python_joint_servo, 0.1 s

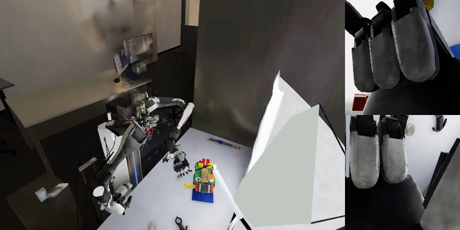R joints -140 -31 63 -13 76 88, 229 -344 191, 33 92 -19, -10 23 97, 54, tips 32 114 77, 35 35 82, 22 77 10, 38 76 -3, 52 74 -17. L joints 41 -83 45 -61 -59 -26, 401 -72 252, 64 -25 73, 66 -31 -69, 28, tips 33 -96 74, 33 -41 76, 21 -71 12, 35 -70 -1, 51 -70 -13. Camera 782 -809 1092, -45 72 -53, 85 53 0
right.servo_j([-2.446, -0.541, 1.093, -0.231, 1.335, 1.534])
right.gripper.move(0.054)
right.move_thumb(0.032, 0.114, 0.077)
right.move_index(0.035, 0.035, 0.082)
right.move_middle(0.022, 0.077, 0.010)
right.move_ring(0.038, 0.076, -0.003)
right.move_little(0.052, 0.074, -0.017)
left.servo_j([0.713, -1.446, 0.777, -1.068, -1.021, -0.462])
left.gripper.move(0.028)
left.move_thumb(0.033, -0.096, 0.074)
left.move_index(0.033, -0.041, 0.076)
left.move_middle(0.021, -0.071, 0.012)
left.move_ring(0.035, -0.070, -0.001)
left.move_little(0.051, -0.070, -0.013)

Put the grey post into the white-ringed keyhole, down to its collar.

right.gripper.move(0.059)
right.move_thumb(0.032, 0.113, 0.077)
left.servo_j([0.740, -1.420, 0.761, -1.061, -1.037, -0.320])
left.gripper.move(0.034)
left.move_thumb(0.033, -0.095, 0.074)
left.move_ring(0.036, -0.070, -0.001)
